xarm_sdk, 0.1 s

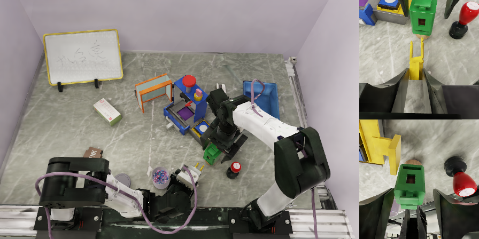R 218 -168 72, 2 -3 -100, -62 -79 1, 71. L 129 -81 47, 78 -54 -32, -57 -82 -1, 24. Camera -175 -14 938, 52 -3 -86, 1 -100 4
right.set_servo_cartesian([217.7, -168.1, 72.4, 179.6, -1.9, -38.2])
right.set_gripper_position(662)
left.set_servo_cartesian([129.3, -80.8, 47.4, -178.6, -71.5, -36.1])
left.set_gripper_position(222)

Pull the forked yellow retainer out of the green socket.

right.set_servo_cartesian([218.9, -167.3, 71.4, 179.9, -1.8, -38.6])
left.set_servo_cartesian([129.3, -80.8, 47.4, -178.5, -71.4, -36.2])
left.set_gripper_position(77)
